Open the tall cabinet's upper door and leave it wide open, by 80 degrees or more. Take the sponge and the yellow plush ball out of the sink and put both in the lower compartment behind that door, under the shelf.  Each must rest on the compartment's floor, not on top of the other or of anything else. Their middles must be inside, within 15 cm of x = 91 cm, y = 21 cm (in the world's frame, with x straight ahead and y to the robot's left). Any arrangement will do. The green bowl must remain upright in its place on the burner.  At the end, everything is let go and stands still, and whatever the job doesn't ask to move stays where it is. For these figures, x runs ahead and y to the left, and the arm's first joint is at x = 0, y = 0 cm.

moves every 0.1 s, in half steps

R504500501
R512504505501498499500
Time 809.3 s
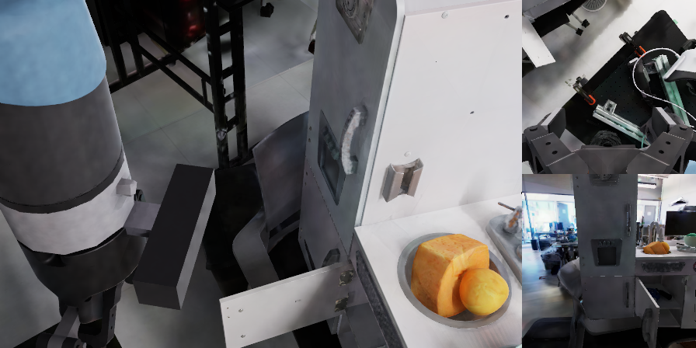C547 R474611302499600500483500401085

R526506513503496494500
R543512521504492490500
R561516531505490486500
R579524541508486483500
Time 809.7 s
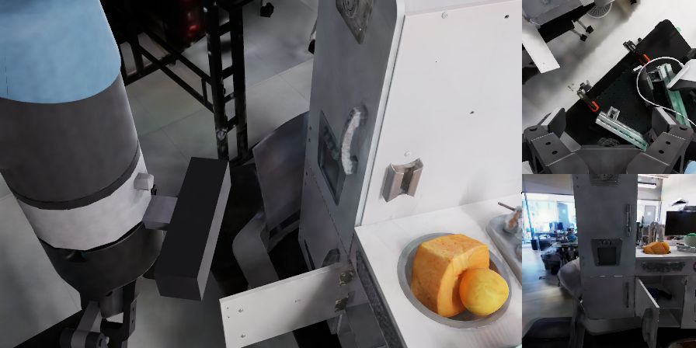C547 R477611303502600501485501401085

R596528552509482478500
R608534563510480474500
R618536572511476473500
R624540583513474468500
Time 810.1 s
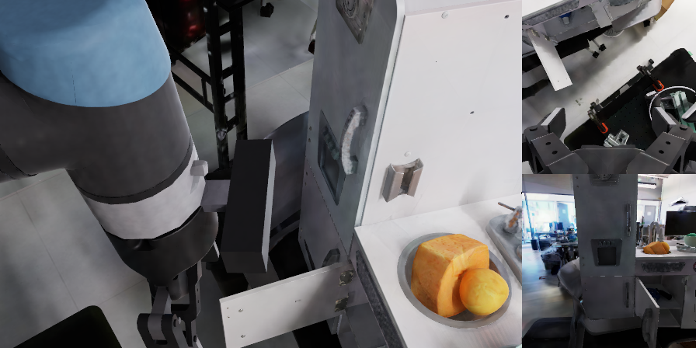C547 R491614310514599506494507400085

R629542593512472465500
R631544603514468464500
R629544611514466461500
R625546618515466460500
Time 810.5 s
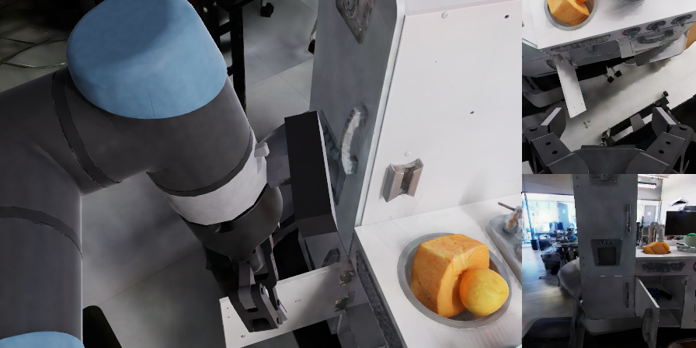C547 R508619322528595514508512401085

R618546626515464457500
R610546629516464455500
R599544632515462454500
R586544635516462452500
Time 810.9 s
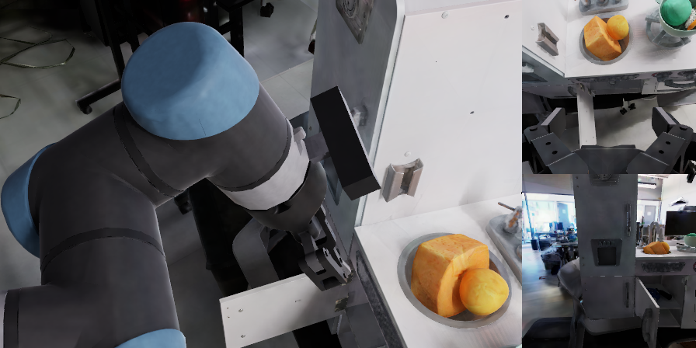C547 R520623335541588524523515404085

R572542635516462452500
R556540635515462454500
R540538631515462454500
R528536627513464455500
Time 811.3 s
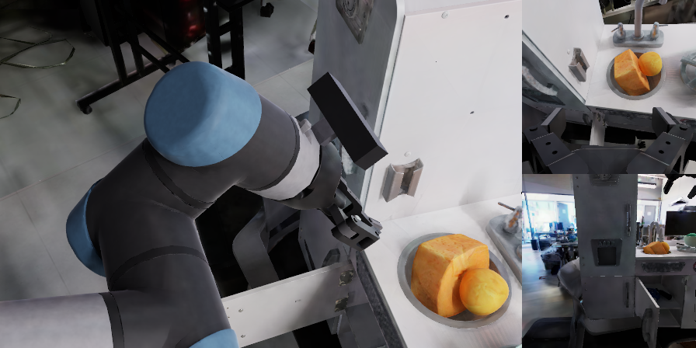C547 R530627353554575538543515411085

R514534621513464455500
R503532613512466457500
R491530605514468458500
R482528597512470460500
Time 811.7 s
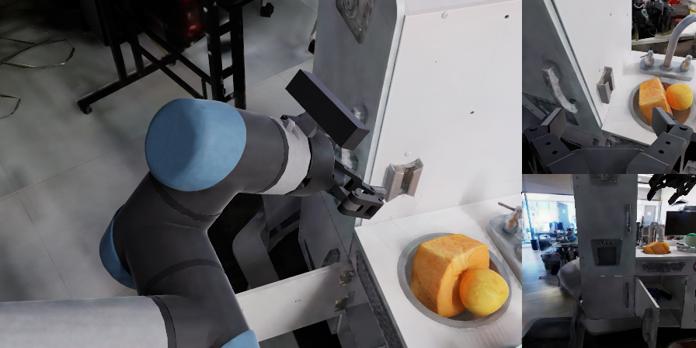C547 R532630367561562550557510419085

R476526586511472464500
R471524576510474466500
R469522567508478470500
R469520558507480474500
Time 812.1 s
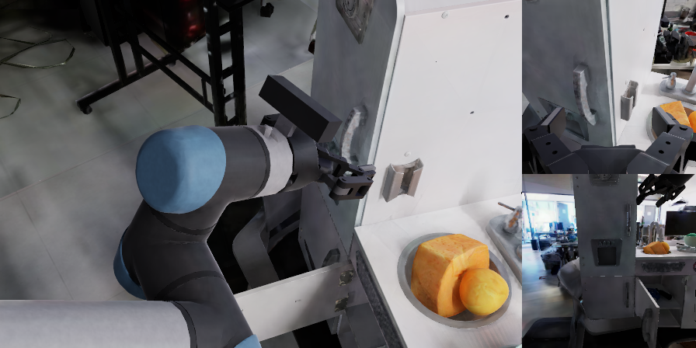C547 R529632376563550559567504425085

R470518548506484478500
R474516538505486483500
R479514527502490489500
R485512516501494493500
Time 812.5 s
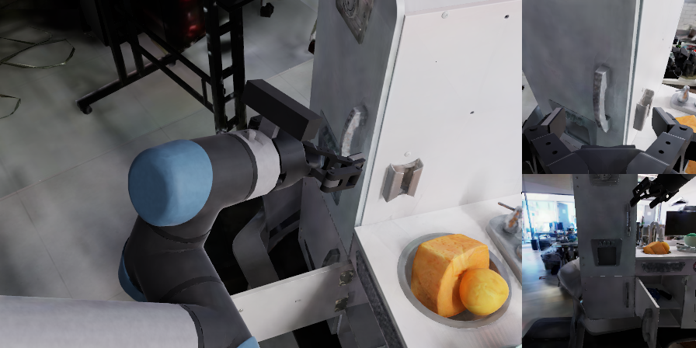C547 R527633381564543564571500429085

R489510509
R493510505
R494510503
R496510502
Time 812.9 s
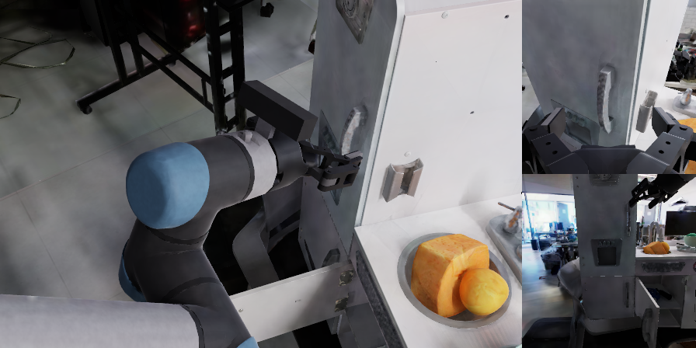C547 R526633382564542565572500430085

R496508502
R497506500
R497504500
hold
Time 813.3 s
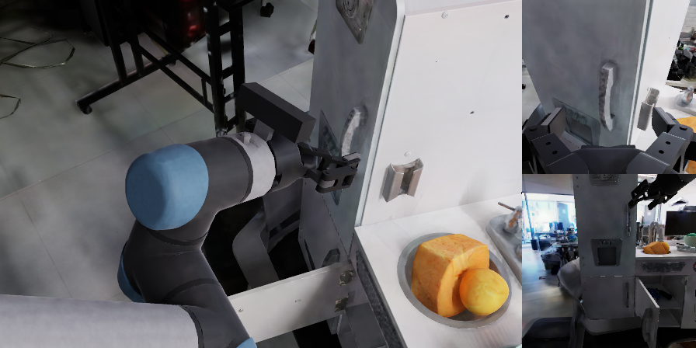C547 R526634382563542565572500430085

hold
hold
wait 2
R503502503500500500460
R506504505500500500460
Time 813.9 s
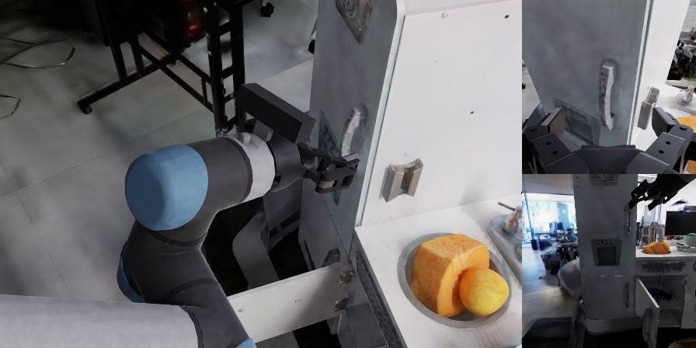C547 R525634382563543565572500430085

R511512512500500500460
R515518519
R520524526500500500460
R520528529503500500463
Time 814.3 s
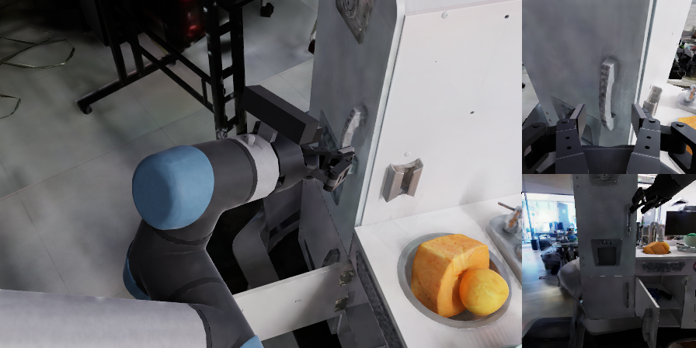C547 R527636384563543565572500430046

R523528531503500500478
R523530531503500500479
R523530531501500499483
R523530531500500500493
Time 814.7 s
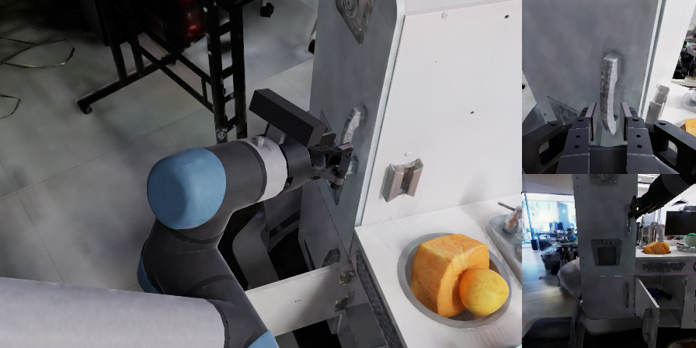C547 R529641388563543565572500430024

R520526529
R518522525
R512516519
R511510515
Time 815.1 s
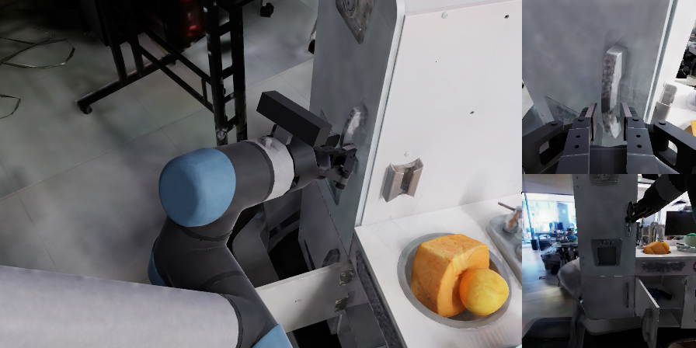C547 R531644391563543565572500430024

R502504513
R498500511501504499500
R488498511
R481498507501508499500
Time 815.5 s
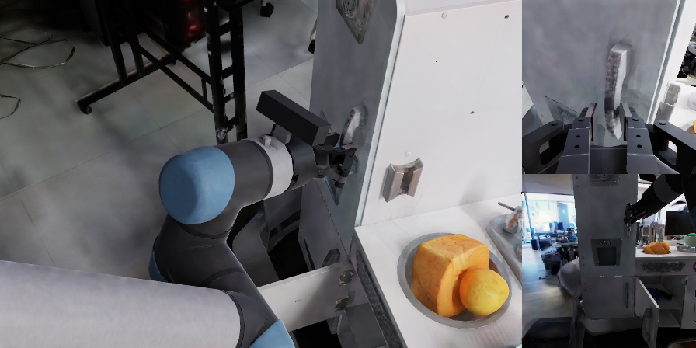C547 R531645392564543564571500430024

R471498506501512499500
R461498505500514500500
R455498505500516500500
R452496505501516501500
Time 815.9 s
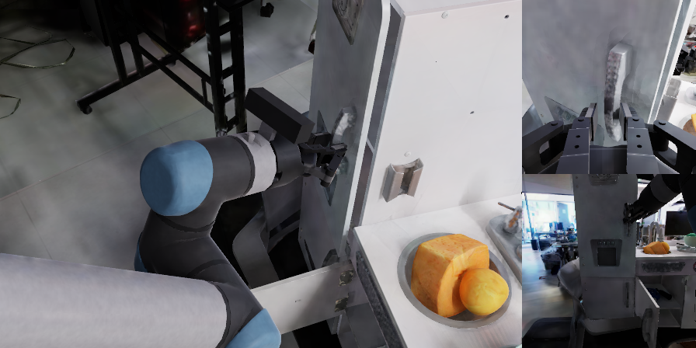C547 R527645392567543560567499426024

R449496505501518501500
R448494507503518500500
R448496507501518499500
R448496510501518499500
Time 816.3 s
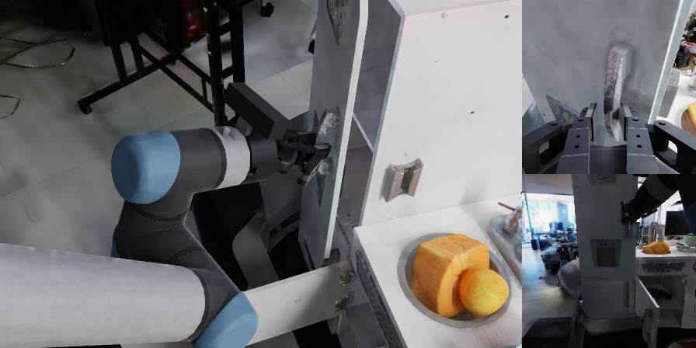C547 R522645392572543555561500420024

R447496511501518499500
R448496512500518500500
R447494514501516501500
R448496515501516501500
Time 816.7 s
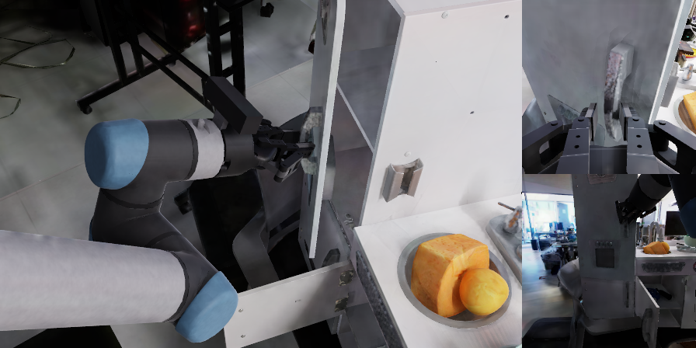C547 R516645393576543549554499416024

R447496517501516501500
R449496518503516500500
R447496520501518499500
R450496522501518499500
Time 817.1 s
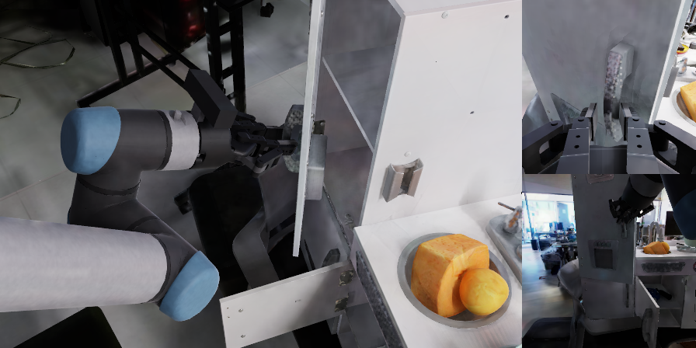C547 R510645395580543543548500412024

R452496524500518500500
R454496523500518500500
R454496523501518501500
R456496525503518500500
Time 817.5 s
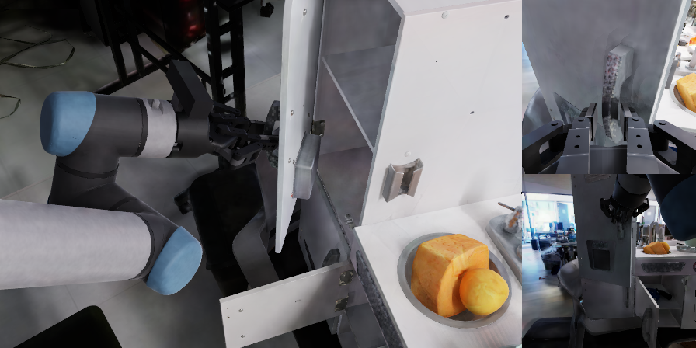C547 R505645397582543537542499409024

R457496526503518500500
R457496526501518499500
R459496528500518500500
R459496528500518500500
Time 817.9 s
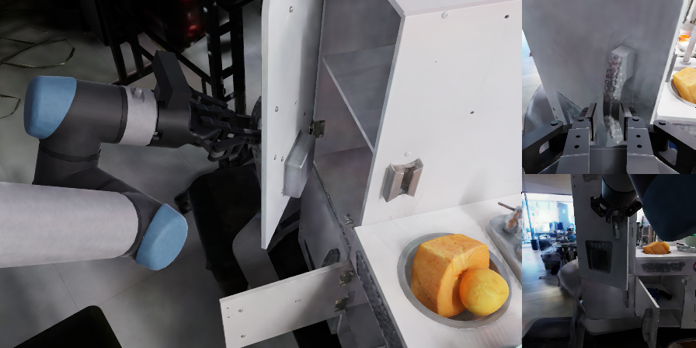C547 R499645400585542530534500406024

R460498529500520500500
R462498530500520500500
R462498530500520500500
R463498532501518499500
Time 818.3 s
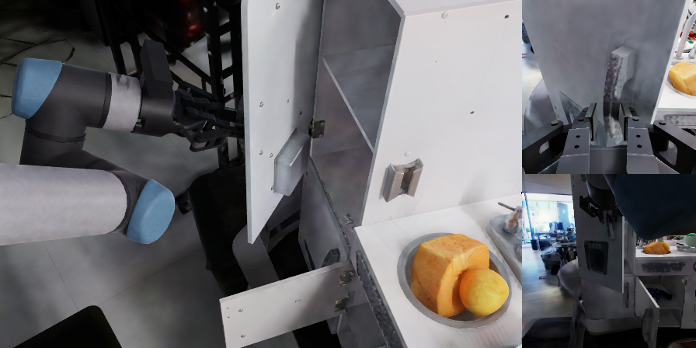C547 R494645403587543523526499403024

R462498533501518499500
R463498534501518499500
R463498534500518500500
R465498536500520500500
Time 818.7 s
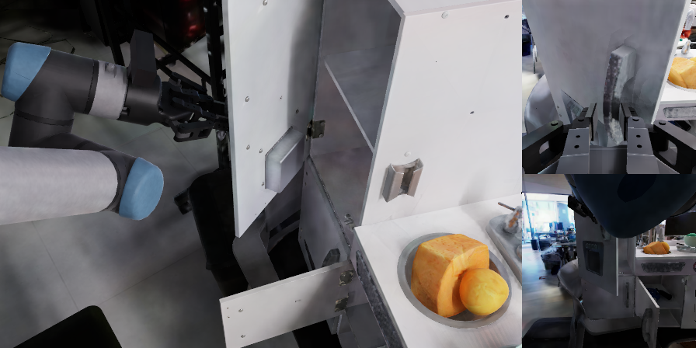C547 R490645407589542517519499402024

R466496537500520500500
R468496538500520500500
R468496538501518499500
R471498538501518499500
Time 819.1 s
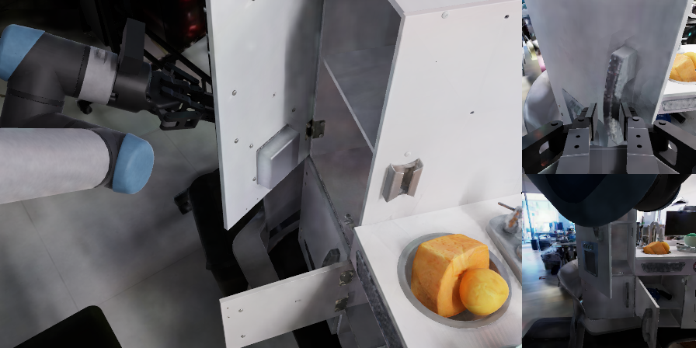C547 R486645411590542509510499401024

R472498540503518500500
R472498540503520500500
R474498541501520501500
R472498542500520500500
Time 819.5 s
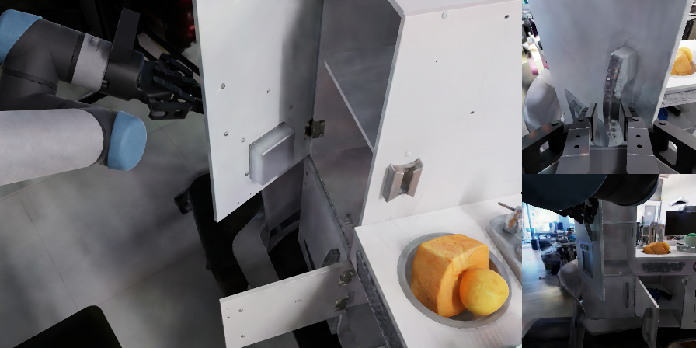C547 R483645416590543502503500400024

R474498544500518500500
R474498544500518500500
R477498544501518499500
R478498545501518499500
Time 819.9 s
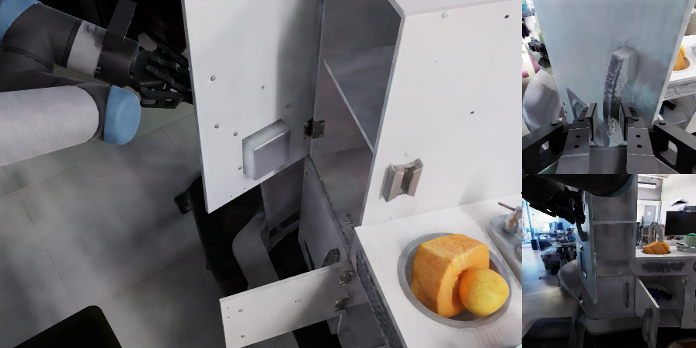C547 R479645421590543495495499400024

R478498545501518499500
R480498546501520499500
R481498545500520500500
R482498546500520500500
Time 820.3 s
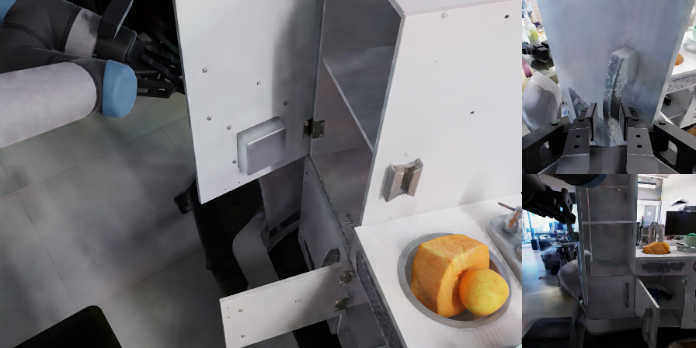C547 R477645426590542488487500401024

R485498546500518500500
R485498546500518500500
R487498547501518499500
R487498547501518499500
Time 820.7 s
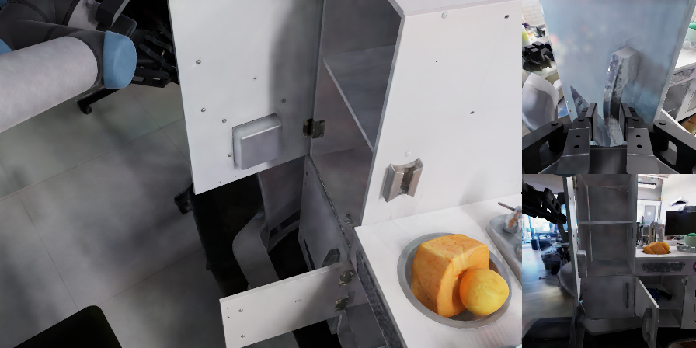C547 R475645431589542481479499402024

R490498547501520499500
R491498543500518500500
R492498539500516500500
R485496532503510506500
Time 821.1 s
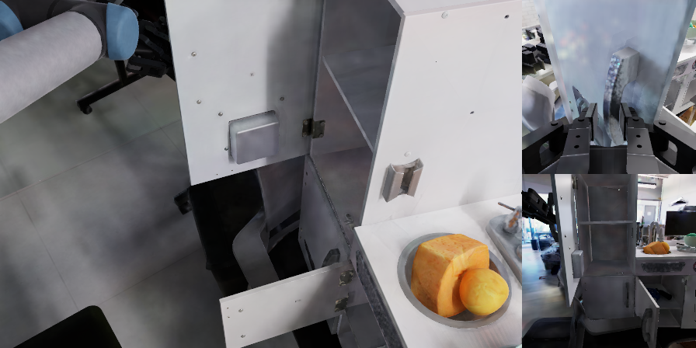C547 R474645436587542475472499404024

R474494525503504511500
R464494522505498515500
R465494517505496515500
R462494515505494518500
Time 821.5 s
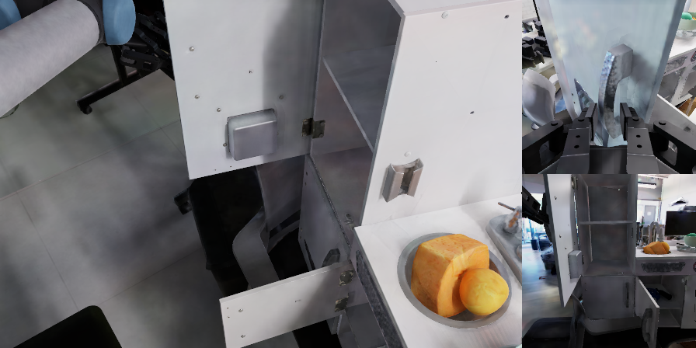C547 R470645439585547475472499404024

R460488512507494519500
R457484512508492521500
R455480511507492522500
R456476504508490524500
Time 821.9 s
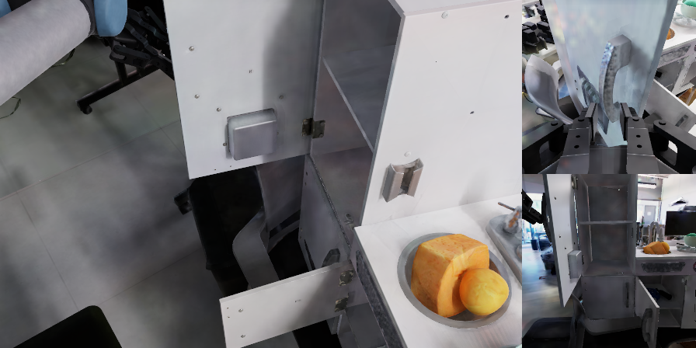C547 R465644440581554478475499403024

R457472496507486525500
R458468489506486527500
R460468485506484527500
R462468482506484527540
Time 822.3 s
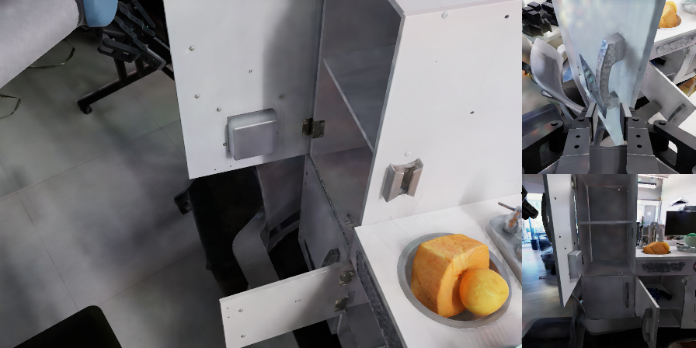C547 R460642440576563484480498402024

R466466478504482525540
R469466475504482525540
R472466472504482525540
R473466470504484525540
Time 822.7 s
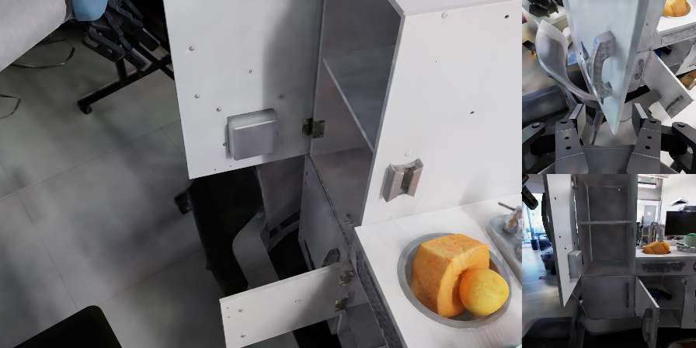C547 R456638437569571490488498401055

R473466470504484525538
R475464472504484525522
R475464472504484525521
R475464472504482525517
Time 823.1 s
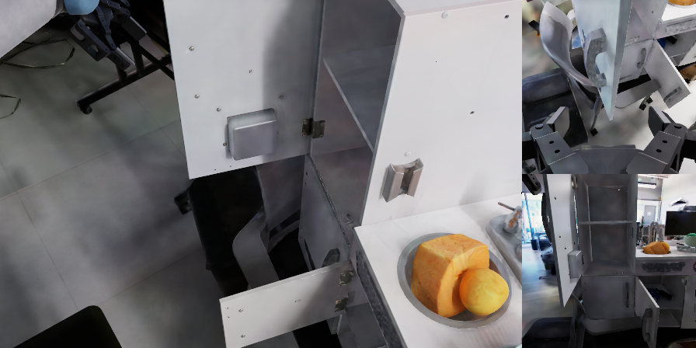C547 R453635434563578495494498400078

R476466470504482525507
R474466469503482524500
R474466469503484524500
R480472477502488518500
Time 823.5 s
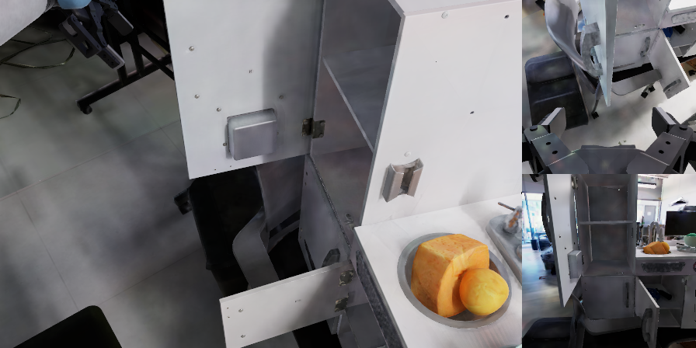C547 R449632431555584500502499400085

R488480484502492513500
R495486490502496507500
R500490494
R501492496
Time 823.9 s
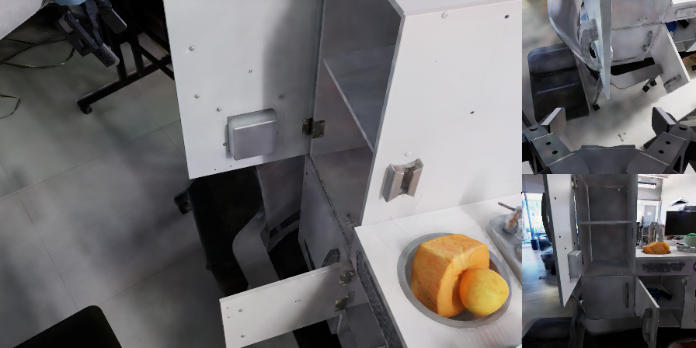C547 R448630429550586502505499400085

R503494497
R503494497
R503496497
hold
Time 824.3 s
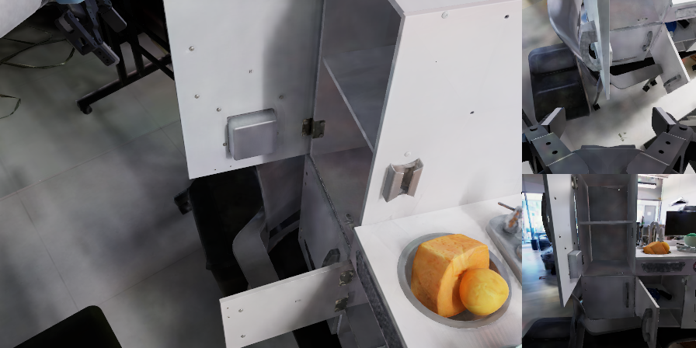C547 R448629429550587502505500400085

hold
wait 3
R515502481500506500500
R551506422500526500500
R597512339499554501500
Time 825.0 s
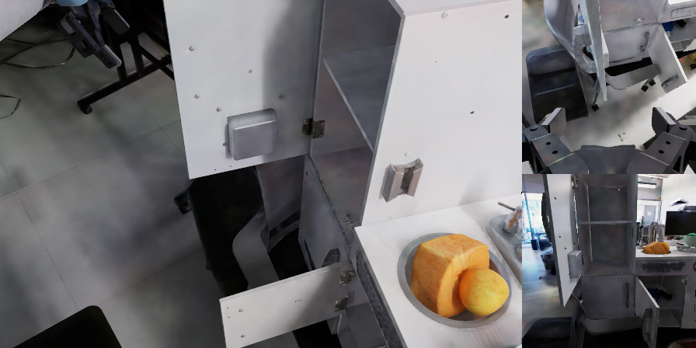C547 R450629425550587501502500400085

R635522244499584501500
R615520275500574500500
R615530215499590499500
R579524285500568497500
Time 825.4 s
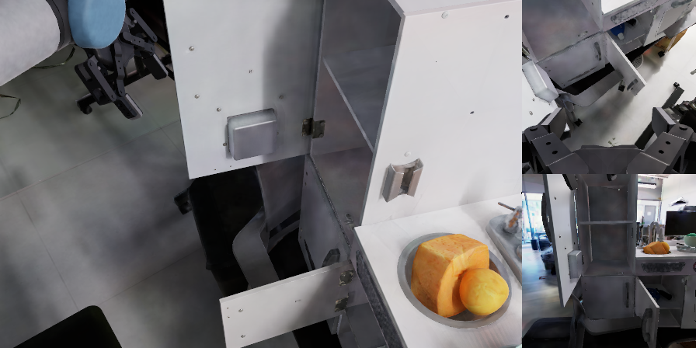C547 R465632397547587484470499405085

R572534236498582496500
R550528299500562497500
R539538263498574496500
R524542262497574494500
